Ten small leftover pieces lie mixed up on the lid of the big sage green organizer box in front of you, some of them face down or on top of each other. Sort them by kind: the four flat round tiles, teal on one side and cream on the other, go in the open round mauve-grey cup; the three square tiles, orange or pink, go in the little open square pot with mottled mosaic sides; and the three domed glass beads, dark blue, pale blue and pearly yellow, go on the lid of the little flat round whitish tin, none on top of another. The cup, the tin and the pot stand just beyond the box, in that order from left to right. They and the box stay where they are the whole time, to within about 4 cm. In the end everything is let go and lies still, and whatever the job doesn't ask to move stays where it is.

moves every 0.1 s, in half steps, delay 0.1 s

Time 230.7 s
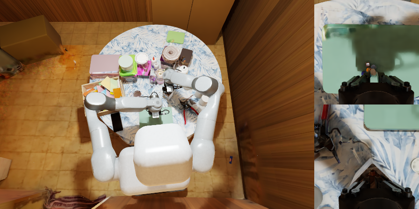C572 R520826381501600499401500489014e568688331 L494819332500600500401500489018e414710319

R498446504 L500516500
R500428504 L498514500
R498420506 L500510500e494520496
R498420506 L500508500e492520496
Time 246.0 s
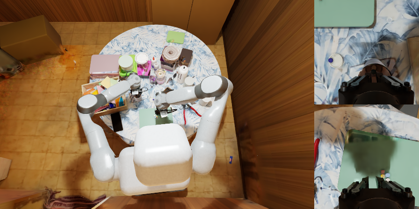C572 R504814331500600500405500469019e570672327 L459825375500600500400500490011e403713315

R471538484500492498500 L500510500500500500506e508488504
R490524491e495532512
R496510494e508520504
R498502498
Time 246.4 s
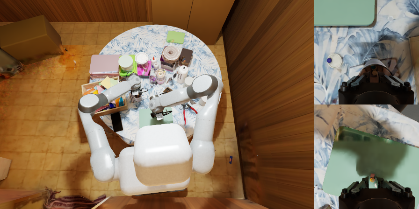C572 R498819329501600500407501463019e563677330 L459828375500600500400500490018e405713315

hold
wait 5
R498510500 L500486500
R498520500 L500472500
R498524498 L498446502
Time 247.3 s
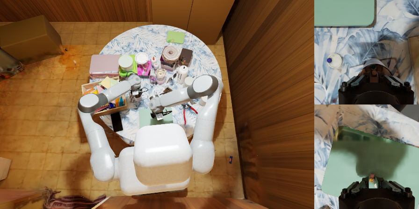C572 R498820329501600500407501463019e563679330 L459826375500600500400500490018e404711315

R500524496e508530506 L498430502
R500518498e512528505 L502422504
R500510496 L504426500
R500504500500502502489 L502444500
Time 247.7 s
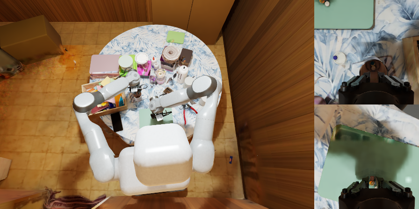C572 R498824328501600500407501463019e564684331 L458813375500600499400500490018e402704314

R500504500500502502489 L500458502
R498502498500500500493 L500480500
L500492500
R500492498e510502499
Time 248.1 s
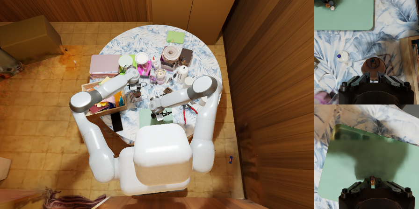C572 R498824329500600500407500463010e565684331 L458806376500600500400500490018e400700314

R500482498e516498497
R500454504
R501430510 Le502486500
R504438528 Le504484502
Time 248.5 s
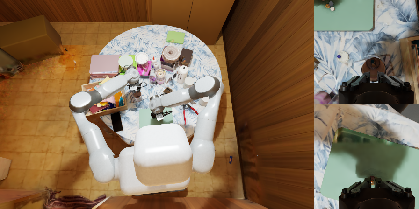C572 R498819328501600499407500463010e567682330 L458806375500600500400500490018e400700314

R508458535
R509480523
R503490512
R500496502
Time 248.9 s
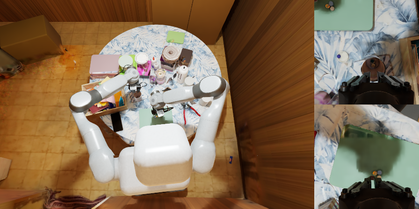C572 R499812332500600500407500463010e570677328 L458805375500600500400500490018e401698314

hold
hold
hold
hold
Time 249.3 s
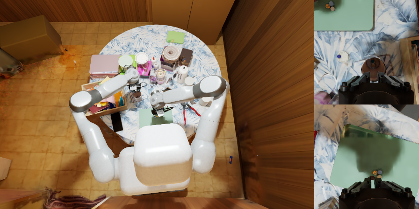C572 R499812333500600500407500463010e571677328 L458806375500600500400500490018e401698314

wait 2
R509498519500504500500
R518494539500506500500
R531490578500512500500
R542486601500516500500
R547484617502520500500
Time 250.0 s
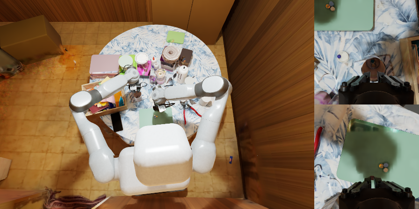C572 R504810342501600499406500467010e573677327 L458806375500600500400500490018e401698314

R547484615502520502500
R549486615502520502500 L515504485500496500500
R551486615502520500500 L528508468500494500500e504490502
R548496609502520500500 L550516437500492500500e506496502
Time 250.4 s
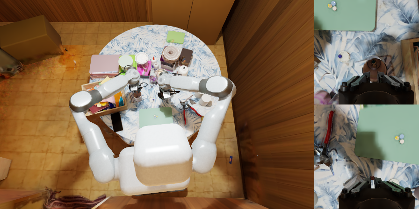C572 R513806364500600499402500479010e577677326 L460806374500600500401500488018e401698314

R544506601500520500500 L565520418500488500500
R530542564500512500500 L576524402498488500500
R516574533 L578522402498488500500
R506590500e473546520 L578522404498488500500
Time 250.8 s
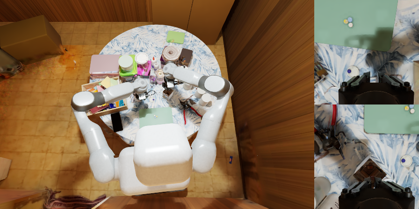C572 R519809381499600501401499489010e576682328 L473810358500600501403500477018e403699315

R504588494e471542518 L578522404498488500500e525540512
R504566496 L576522406498488498500e527546512
R504550494 L576522408498486498500
R502528498498500498505 L550526437498492500500
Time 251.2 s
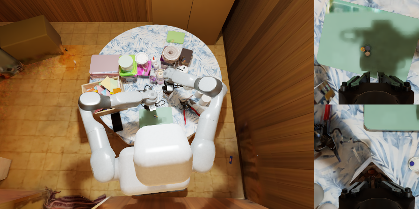C572 R520824381499600500401499489010e572689331 L488815340500600501406500466018e409705318

R502516498498500498505 L528534464
R502508500 L507524490
R502506498 L500510496
R502504498
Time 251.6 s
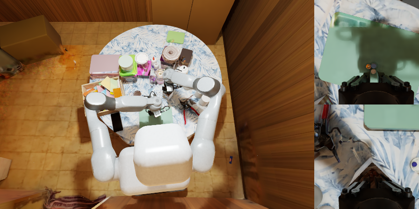C572 R520826381500600499401500489014e570691331 L493819333500600499406500465018e413710319

R502504498
R502504498
hold
hold
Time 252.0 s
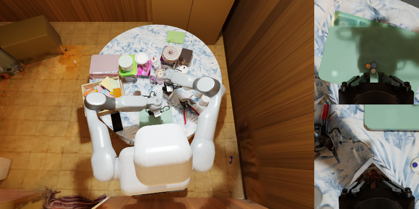C572 R520826381500600499401500489014e570691331 L493819333500600500406500465018e413710319

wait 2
R500486500 L500508500
R500472500 L500518502
R500446504 L498522500
R502428506 L500522498
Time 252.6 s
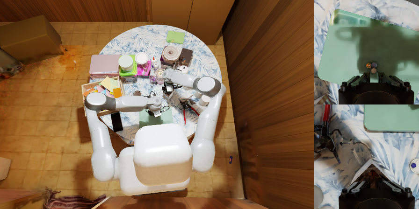C572 R520823380501600499401501489014e571689331 L493821334500600500407500464018e414711319

R500418508 L502516498e496524496
R498418506 L500510498e494522496
R498436506 L502504496500500498490
R498454506 L500502500500500500490
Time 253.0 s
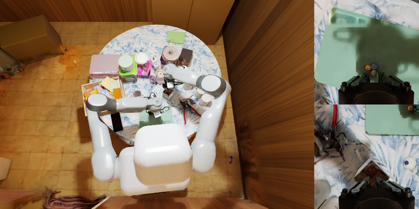C572 R520810381501600499401501489014e573681328 L493824334500600500406500465016e414715319

R500476502e498476494 L500500498500500500494
R500488500e496484496
R500496500 L502490498
L502480498
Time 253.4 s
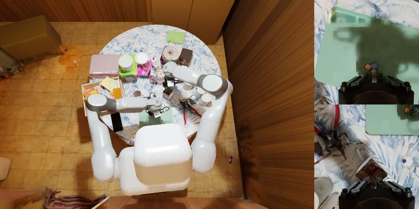C572 R520806381501600499401501489014e573677327 L493824334500600500407500464011e413714319

R498496500 L498452504
L493432510
L489440519
L485462523
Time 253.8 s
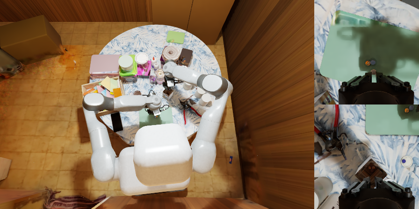C572 R520805381501600499401501489014e573677327 L492815335500600500407500464011e411710318

L487484513
L498492506
hold
hold
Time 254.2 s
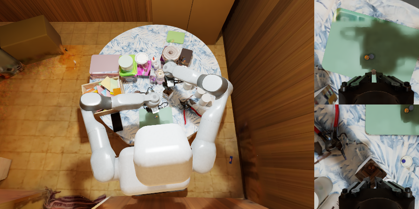C572 R520805381501600499401500489014e573677327 L490812337500600500407500464011e409707318

L487496515500504500500
L474494531500508500500
L450488561500510500500
L435486580500512500500
R493504486500508500506 L424486594502512500500
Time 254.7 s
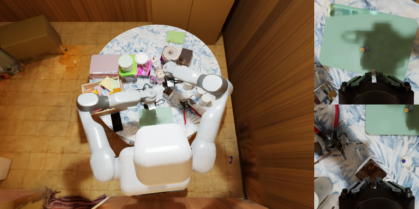C572 R520805381501600499401500489014e573677327 L484810345501600499404501472011e405705316

R486508469500514500506 L424486592502514500500
R475514440500524500500 L422486592502514502500
R465516420500534500500 L422484594502514502500
R460518403498536500500 L429498584500512500500
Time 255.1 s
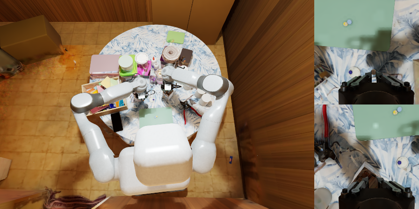C572 R516807373500600500400500505019e573676327 L469807363501600500401501484011e400702314

R458518401498536500500 L433510578500510500500
R456518401498536500500 L457546546
R454520401498536498500 L481574519
R454522399498536498500 L500584496
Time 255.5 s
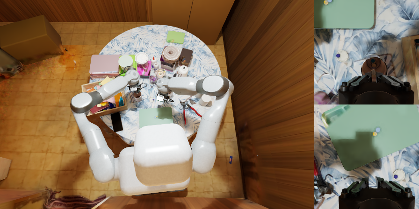C572 R508811355500600500406499534019e573675327 L459812376501600501401501490011e400705314

R452524393498536500500 L498576496
R458522403498534502500 L498556500
R461522416496530502500 L498542498
R475528444498516500500 L500524500500500500506
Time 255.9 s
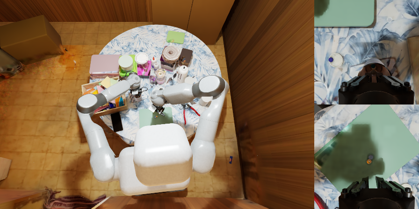C572 R499815336500600501421499562019e569679329 L459826375501600500400501490011e403712315

R484534467 L500512500500500500506
R495524484e480506507 L500504500500500502505e508490504
R498510492e486496503 Le506488504
hold
